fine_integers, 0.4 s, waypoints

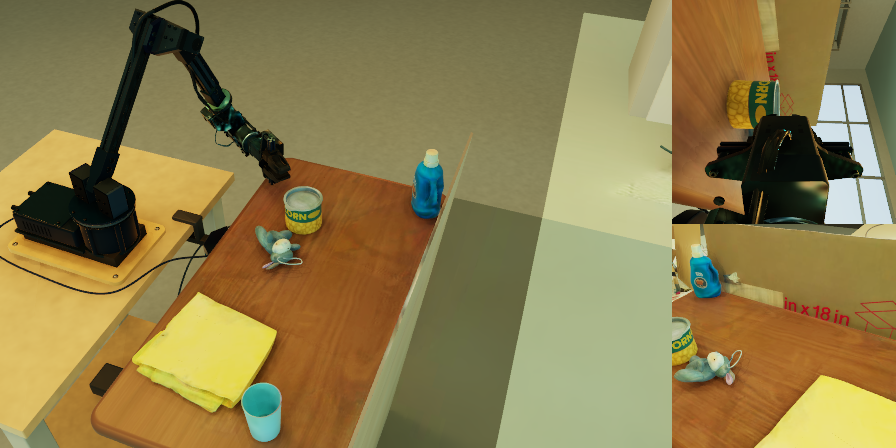R 212 202 69, 84 -53 -8, 7 -5 100, 12. Camera 600 -584 730, -26 70 -67, 94 35 0
21220,20155,6905,15006,8245,7634,1240

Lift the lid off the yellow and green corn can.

21756,19703,5708,15191,8284,7631,1300
